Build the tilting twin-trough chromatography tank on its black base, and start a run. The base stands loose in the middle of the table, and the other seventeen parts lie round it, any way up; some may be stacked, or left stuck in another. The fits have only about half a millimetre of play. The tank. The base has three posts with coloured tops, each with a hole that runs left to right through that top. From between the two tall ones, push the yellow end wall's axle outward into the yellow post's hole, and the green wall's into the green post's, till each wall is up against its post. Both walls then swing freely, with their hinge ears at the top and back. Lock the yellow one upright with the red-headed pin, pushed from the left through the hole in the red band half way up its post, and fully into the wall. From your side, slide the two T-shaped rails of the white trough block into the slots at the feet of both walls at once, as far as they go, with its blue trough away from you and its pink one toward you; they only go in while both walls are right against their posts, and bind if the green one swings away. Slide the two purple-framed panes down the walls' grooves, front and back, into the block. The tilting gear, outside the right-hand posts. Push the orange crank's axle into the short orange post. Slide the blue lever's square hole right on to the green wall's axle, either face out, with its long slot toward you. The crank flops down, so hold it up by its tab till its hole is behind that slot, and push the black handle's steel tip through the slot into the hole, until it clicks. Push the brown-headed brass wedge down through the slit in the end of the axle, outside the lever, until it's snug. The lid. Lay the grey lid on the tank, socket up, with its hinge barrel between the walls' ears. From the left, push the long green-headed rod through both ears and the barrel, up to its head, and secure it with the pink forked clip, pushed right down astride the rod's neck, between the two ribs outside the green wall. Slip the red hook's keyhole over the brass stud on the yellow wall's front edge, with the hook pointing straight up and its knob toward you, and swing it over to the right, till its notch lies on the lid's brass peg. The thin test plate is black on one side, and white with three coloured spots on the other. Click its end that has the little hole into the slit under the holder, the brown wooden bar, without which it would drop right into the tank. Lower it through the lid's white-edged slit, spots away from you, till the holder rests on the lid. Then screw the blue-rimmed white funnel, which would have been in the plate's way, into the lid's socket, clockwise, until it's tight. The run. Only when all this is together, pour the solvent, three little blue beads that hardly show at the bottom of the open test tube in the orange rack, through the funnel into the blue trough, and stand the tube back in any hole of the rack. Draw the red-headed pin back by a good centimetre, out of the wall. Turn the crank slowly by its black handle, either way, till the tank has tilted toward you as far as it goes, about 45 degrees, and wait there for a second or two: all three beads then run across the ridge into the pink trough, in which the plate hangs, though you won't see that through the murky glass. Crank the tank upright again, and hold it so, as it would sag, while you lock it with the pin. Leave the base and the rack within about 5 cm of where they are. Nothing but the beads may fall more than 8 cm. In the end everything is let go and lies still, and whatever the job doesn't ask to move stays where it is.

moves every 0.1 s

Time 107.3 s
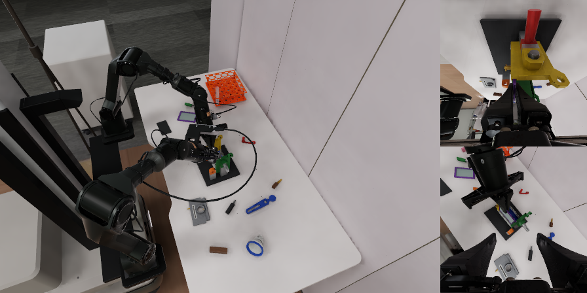C551 R491688395537580547592476470079 L494711415518586452593501537004

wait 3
L500503500
L499506500
L499508499
L500509499500501499496
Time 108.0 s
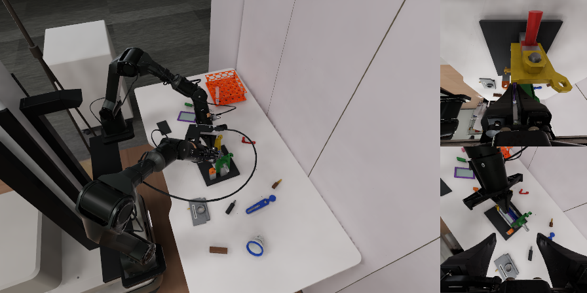C551 R491688395537580547592476470079 L494713415518586452593501537004

L500506499
L500503499
L499502499
hold
hold
hold
L500500500
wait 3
L500500500500500500514
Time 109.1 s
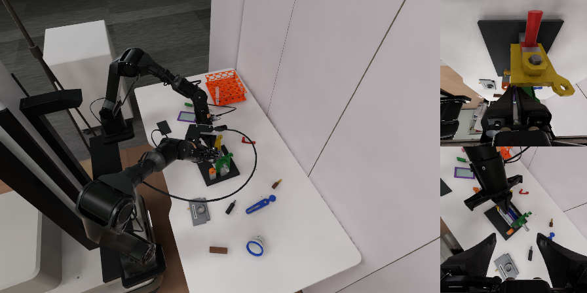C551 R491688395537580547592476470079 L494713415518586452593501536005

L500500500500500500509
L500500500500500500506
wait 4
L497493504
L495486508
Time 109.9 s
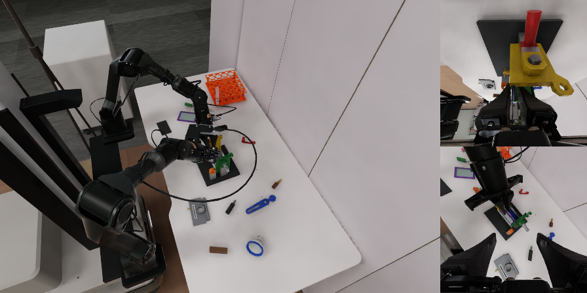C551 R491688395537580547592476470079 L494713415519586452593500536013

L493474514
L491464519
L492471515
L495482508
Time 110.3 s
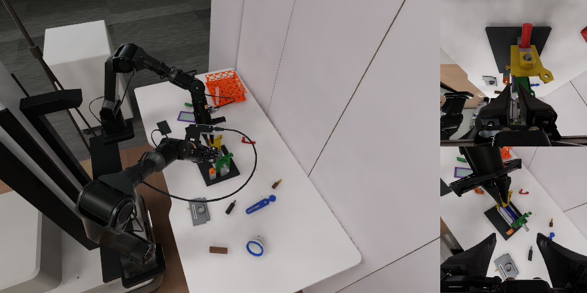C551 R491688395537580547592476470079 L492706419519586452593501537013

L499490504
L500493501
L500493501
L500493501
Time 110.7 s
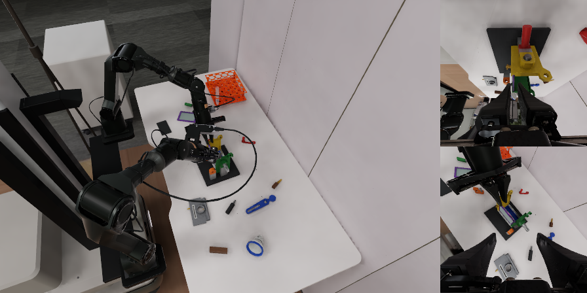C551 R491688395537580547592476470079 L492705420518586452593501537013

L500493501
L500495501
L500498501
L500499500
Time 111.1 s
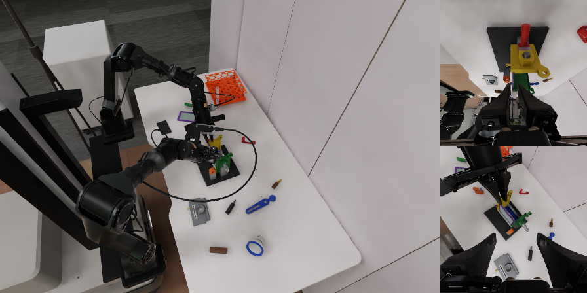C551 R491688395537580547592476470079 L492704420519586452593500536013

hold
hold
L503496516507510492540
L505491531513520483540
L504499546520532479540
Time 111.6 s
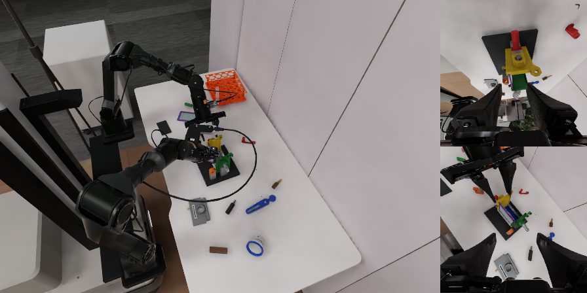C551 R491688395537580547592476470079 L493702425522587456596488524053

L500509555524538480540
L493521558527542484529
L489525559527544487513
L487524558527546489500
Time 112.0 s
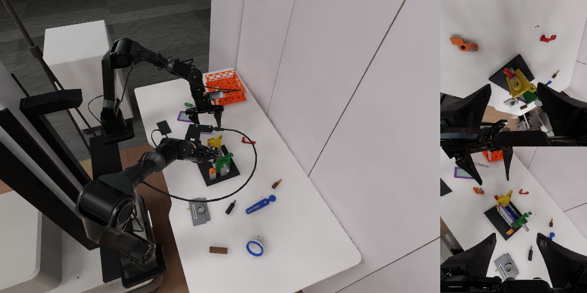C551 R491688395537580547592476470079 L491706444521593471592471474088

L487523558526547491500
L484523557525548494500
L482523557524548496500
L479525556522549499500
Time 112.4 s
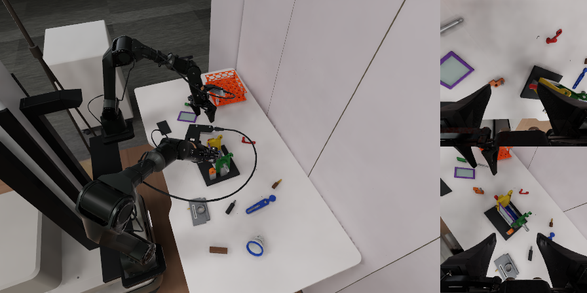C551 R491688395537580547592476470079 L485712462516598486563479425088

L477525554521549501500
L474526552519550503500
L471526551518551505500
L467533544513548509500
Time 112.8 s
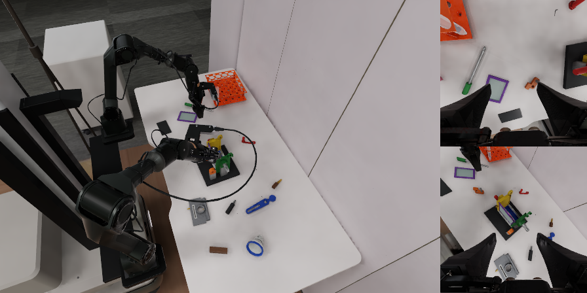C551 R491688395537580547592476470079 L476718480510600499514497401088

L463539538509545513500
L474531523505530511500
L485520510502516506500
L495510503501506502500
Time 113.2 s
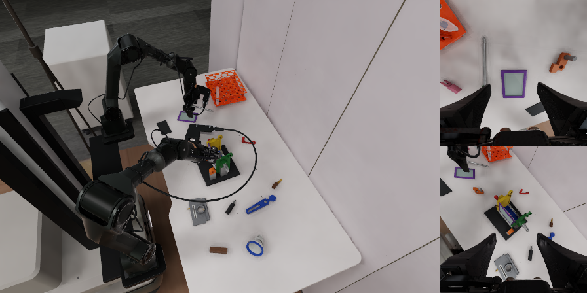C551 R491688395537580547592476470079 L469724488500600503483503401088

L498508500
L499507499
L498507499
L498506499
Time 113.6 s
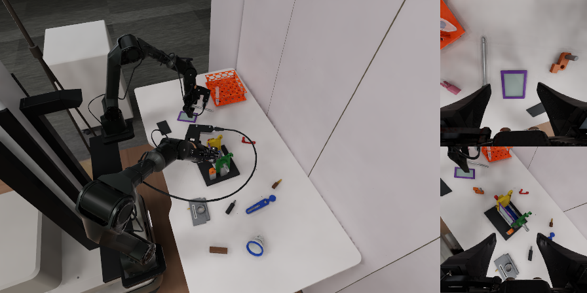C551 R491688395537580547592476470079 L468725488500600503483503402088

L499505499
L500503499
hold
hold
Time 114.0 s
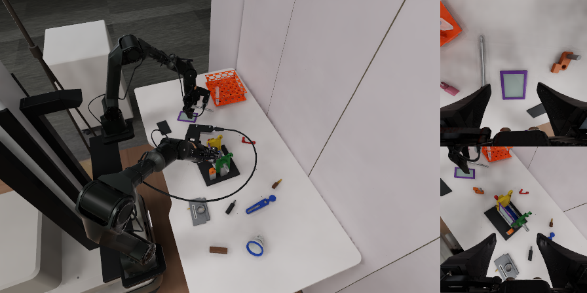C551 R491688395537580547592476470079 L468726488500600503482503402088

hold
L500508500
L501515500
L501518500
L501516500
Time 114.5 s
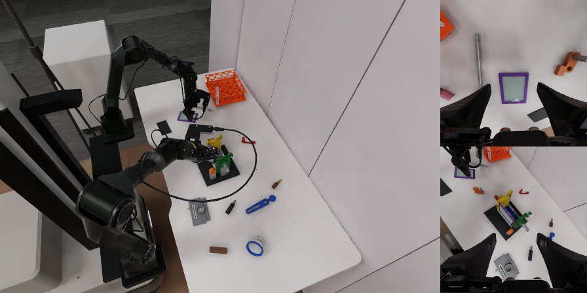C551 R491688395537580547592476470079 L468731488500600503482503402088

L501513500
L501508500
L501507500
L501507500
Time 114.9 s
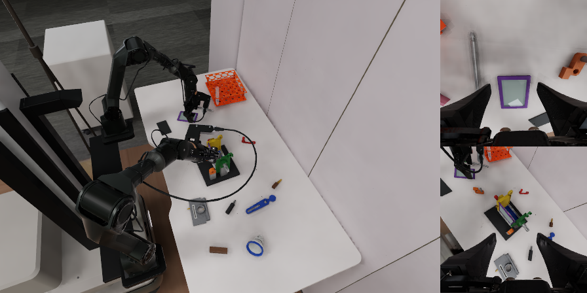C551 R491688395537580547592476470079 L468734488500600503482503402088

L501508500
L501509499
L500507499
L500504499
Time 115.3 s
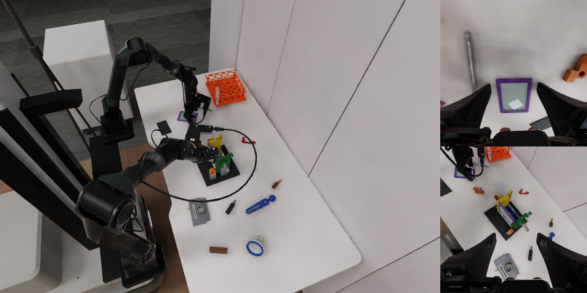C551 R491688395537580547592476470079 L468737488500600503482503402088

hold
hold
hold
L500500500499500500460
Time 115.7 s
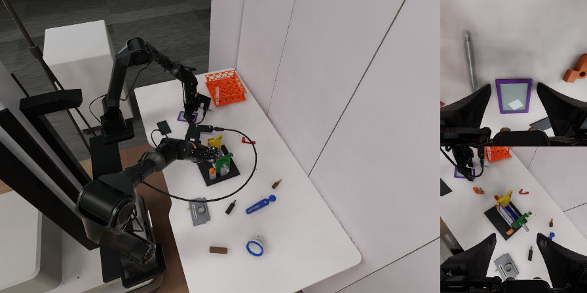C551 R491688395537580547592476470079 L468737488500600503482503402082

L500500500499500500460
L500500500499500500460
L500500501500500500460
L500500501500500500460
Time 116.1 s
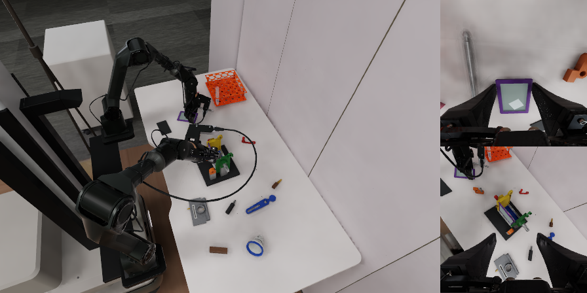C551 R491688395537580547592476470079 L468737488500600503481503402068

L500500500500499500460
hold
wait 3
R501503526505504513460 L501489500
R502505552510509526460 L501479501
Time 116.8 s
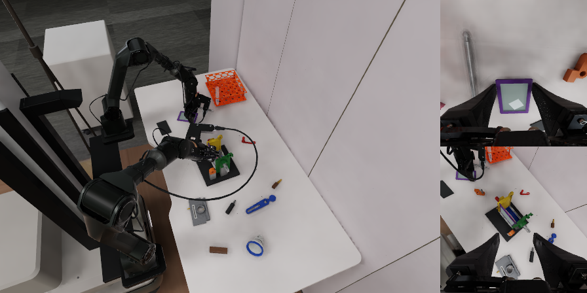C551 R492688399533581549593482467055 L468736487500600503481503402068

R504504573515511535460 L514463500499494493490
R505502578518510537475 L526450499499488487490
R509498578520508535488 L540441495496481480490
R512493578523507533500 L545438492493476478490
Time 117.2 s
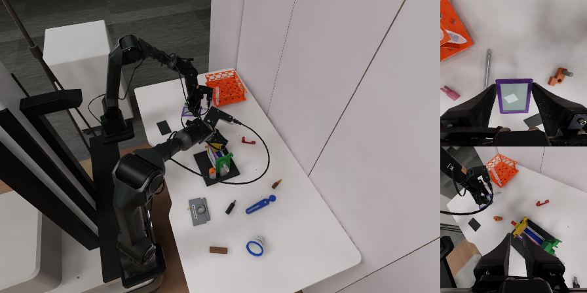C551 R495689424509577563587526457021 L476723487512599502494502400068

R520487575526507531500 L547436487489473477490
R525483573528506529500 L546435485486472477490
R534478567531507526500 L544434482481470478490
R540474562534507524500 L544433479478470478490
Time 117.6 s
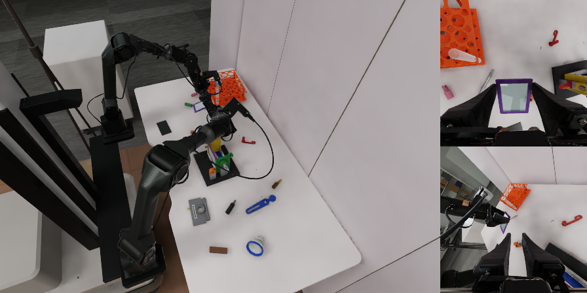C551 R506685448496553584568563463021 L491706483535594494525485404068

R528481540524504516500 L542438475473469481490
R514489519513501509500 L541443473469469483490
R501495506505498503500 L538458473466470489490
R496497503502497501500 L536470473464472493490
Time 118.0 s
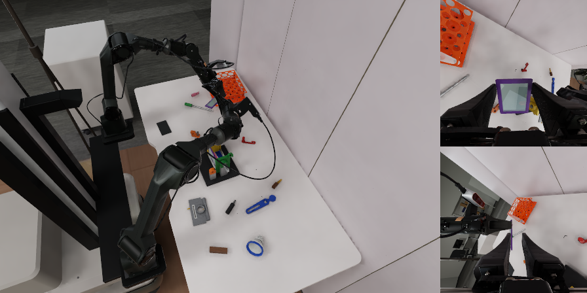C551 R513682454497540592559575470021 L504691476553583482551452429068

R496498502501497500500 L524481481475482496490
R496499502 L513491488486491498490
R497500501 L505493494495498498490
R498500501 L503493496
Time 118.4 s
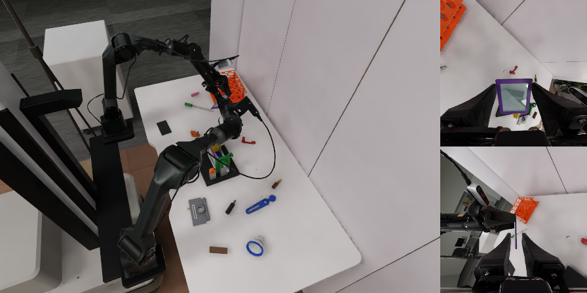C551 R512682455495539592560575472021 L508690473557578475558440445068

L503493497
L502493498
L502494498
L501495498
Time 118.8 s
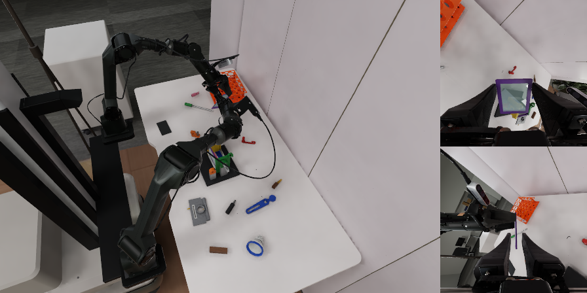C551 R512682455494539592560575472021 L508689472558578475558440445068

L501496498
L500497499
L500497499
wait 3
R499503508
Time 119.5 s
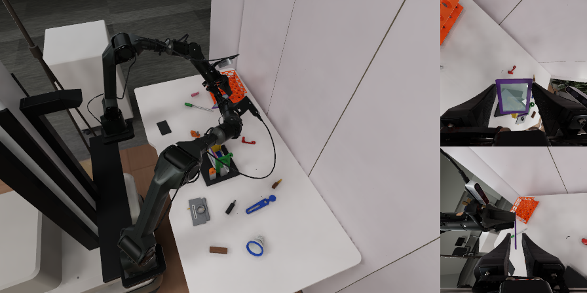C551 R512682455494539592560575472021 L508688472558578475557439445068

R498506515
R496507517
R496507516
R498506514
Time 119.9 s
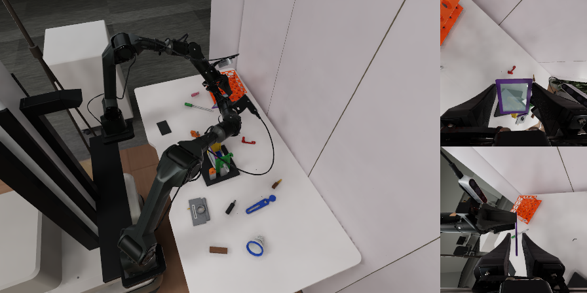C551 R511684460492539592560575473021 L508688472558577475557439445068

R500504512
R500504510
R501503508
R501503508
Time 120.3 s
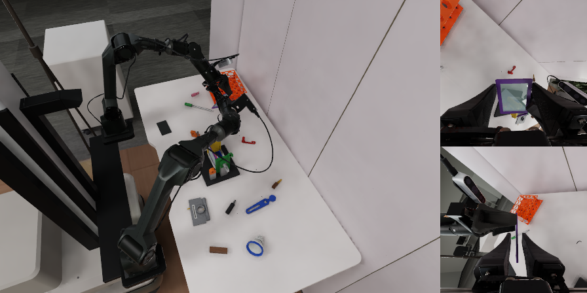C551 R510685463492539592560575473021 L508688472558577475557439445068

R501503508
R501503509
R501502507
R501501504
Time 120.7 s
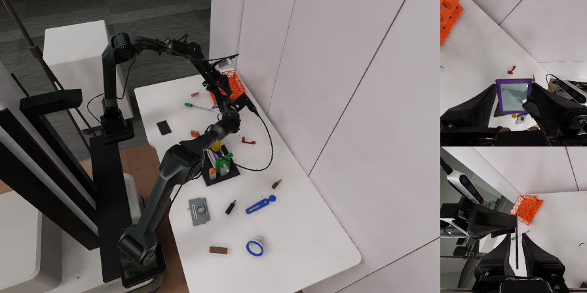C551 R510686465492539592560575473021 L508688472558577475557439445068

R501500502
R501500502
R501500502
R501500502
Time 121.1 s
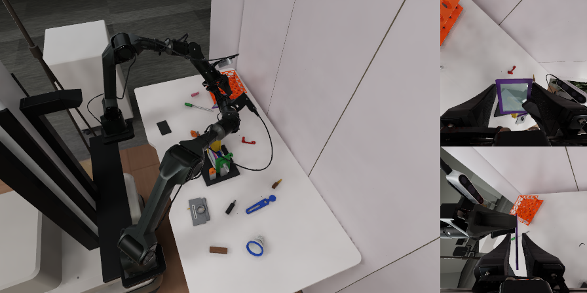C551 R510686465492539592560575473021 L508688472558577475557439445068

hold
R501500501501501500479
R501500500501501500479
R500500500500500500492
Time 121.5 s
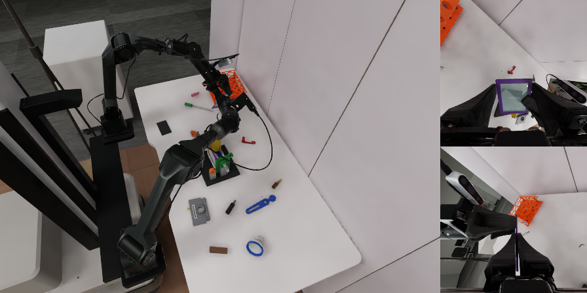C551 R511686465494539592560575472004 L508688472558577475557439445068

hold
hold
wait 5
L500501500500500501514
L500501500500500501512
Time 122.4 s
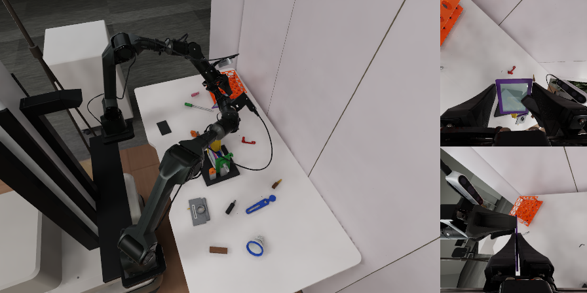C551 R511686465494539592560575472004 L508688472558577475557439445074

L500501500500500500510
hold
L499502501
L499502501
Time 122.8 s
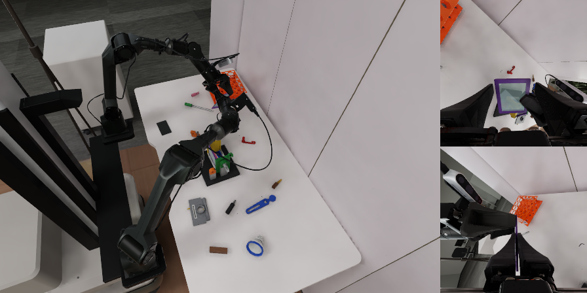C551 R511686465494539592560575472004 L509688472558577474557439445079

L494496504
L488489507
L489489506
L493494505
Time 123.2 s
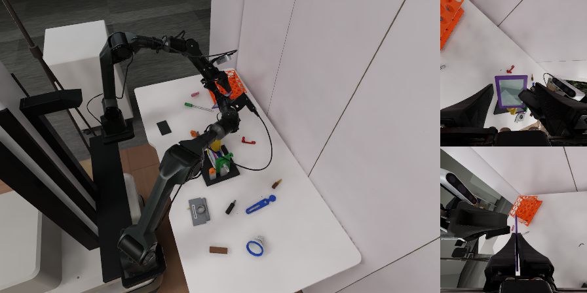C551 R511686465494539592560575472004 L507684472559577474556438445079

L496500503
L497502502
L498502502
L498502502
L498502502
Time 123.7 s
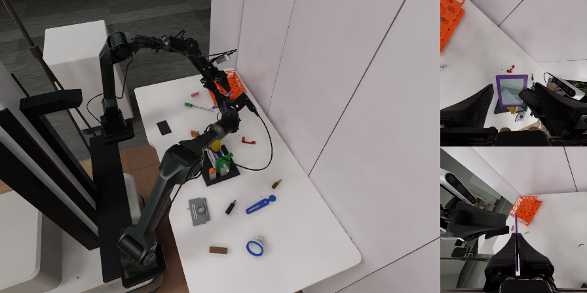C551 R510686465494539592560575472004 L506684473558577474557439445079

L498501501
hold
hold
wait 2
R515494479497502490497
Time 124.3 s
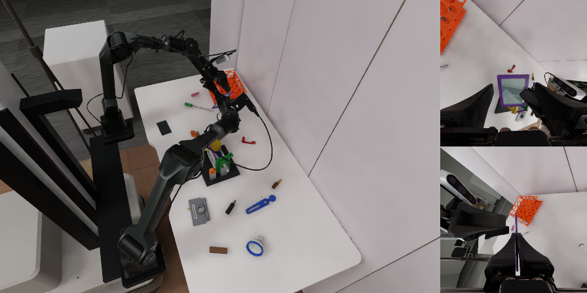C551 R510686465494540592561574472004 L506685473558577474557439445079

R530489459493503479497
R532475444490499466497 L494493486514509498500
R534463437489495457497 L488485472527519495500
R524459437486489454497 L484484462537527493500
